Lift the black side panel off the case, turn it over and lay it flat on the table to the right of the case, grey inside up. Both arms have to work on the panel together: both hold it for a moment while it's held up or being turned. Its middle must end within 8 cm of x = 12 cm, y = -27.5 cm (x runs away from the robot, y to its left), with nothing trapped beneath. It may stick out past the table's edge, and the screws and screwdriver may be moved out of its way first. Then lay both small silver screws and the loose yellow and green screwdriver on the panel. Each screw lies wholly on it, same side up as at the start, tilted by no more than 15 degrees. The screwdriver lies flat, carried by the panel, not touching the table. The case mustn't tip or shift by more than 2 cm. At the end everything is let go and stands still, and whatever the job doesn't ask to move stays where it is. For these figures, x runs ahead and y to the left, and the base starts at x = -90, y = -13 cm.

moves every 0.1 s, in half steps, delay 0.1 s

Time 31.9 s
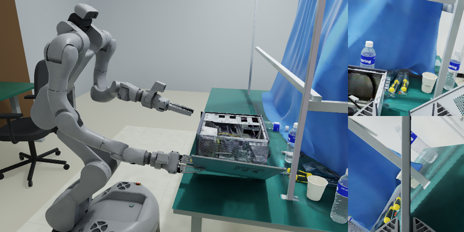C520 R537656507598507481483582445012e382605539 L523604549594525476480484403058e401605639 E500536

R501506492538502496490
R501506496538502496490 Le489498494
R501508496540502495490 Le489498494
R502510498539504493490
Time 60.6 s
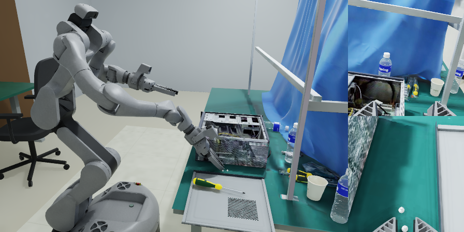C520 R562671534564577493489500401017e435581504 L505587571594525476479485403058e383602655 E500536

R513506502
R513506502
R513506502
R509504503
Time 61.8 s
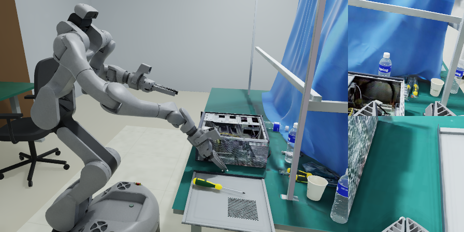C520 R565673534564576493489500401000e437581507 L504587571594525476479485403058e383602655 E500536

hold
hold
R500504502500498500518
R498506502500498502518
R498506500498498502514
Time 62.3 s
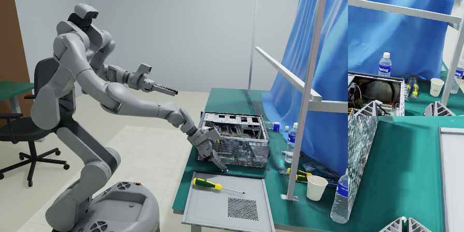C520 R565673534564576493489501401015e437581507 L504587571594525476479485403058e383602655 E500536

R498506502
R498504502498498500483
R498504502500498500483
R498504500
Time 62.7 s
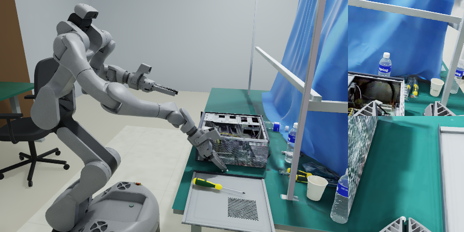C520 R565673534564576493489500401000e437581508 L504587571594525476479485403058e383602655 E500536

R498504500
R498504500
hold
R496490501
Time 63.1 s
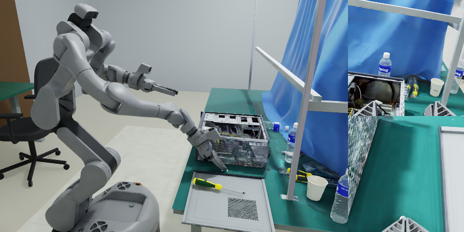C520 R565673534564576493489500401000e437581507 L504587571594525476479485403058e383602655 E500536

R494478501
R494472499
R497470496
R499476496
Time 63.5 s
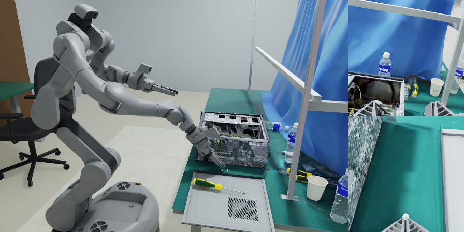C520 R563670535564577494490500400000e436581505 L504587571594525476479485403058e383602655 E500536

R501480494
R501486496
R503490495
R506494497
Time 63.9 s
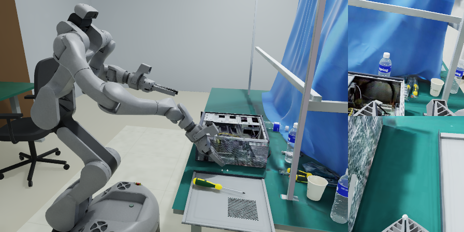C520 R563668535564576494490500400000e436580503 L504587571594525476479485403058e383602655 E500536

R506494497
R506494497
R502496498
hold
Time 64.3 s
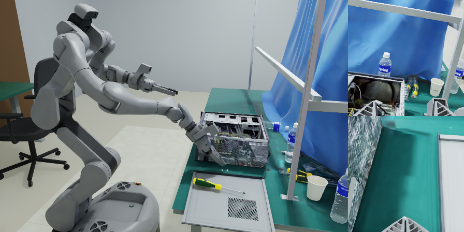C520 R563667534564576494490500401000e436580503 L504587571594525476479485403058e383602655 E500536

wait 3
R492498499
R484494501
R480496501
R478500502
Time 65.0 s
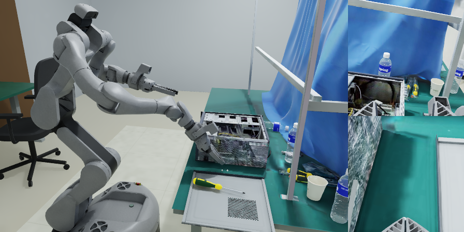C520 R562665534565576494490500401000e435580501 L504587571594525476479485403058e383602655 E500536

R480500501
R482500501
R484502501
R484502501
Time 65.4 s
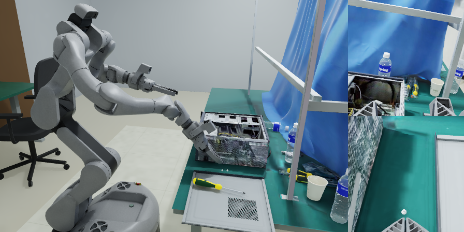C520 R559664535565576494490500400000e433580499 L504587571594525476479485403058e383602655 E500536

R486502502
R488502502
R488502502
R490502500
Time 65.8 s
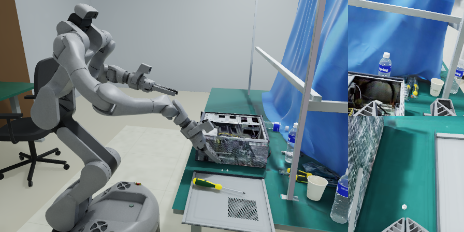C520 R557663535564576494490500400000e432580498 L504587571594525476479485403058e383602655 E500536

R490502500
R494504499
R494504501
R492502501
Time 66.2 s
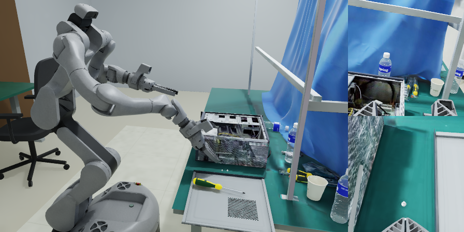C520 R556663535564576494490500400000e431580497 L504587571594525476479485403058e383602655 E500536

R492502501
R492502501
R492502501
R494502501
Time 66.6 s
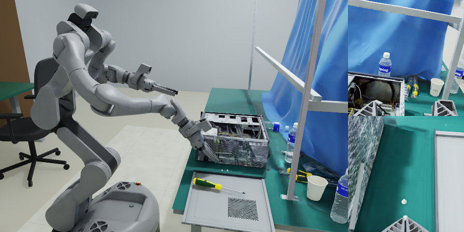C520 R554662535564576494490500400000e430580496 L504587571594525476479485403058e383602655 E500536

R494502499
R494502501
R492502501
R492502501
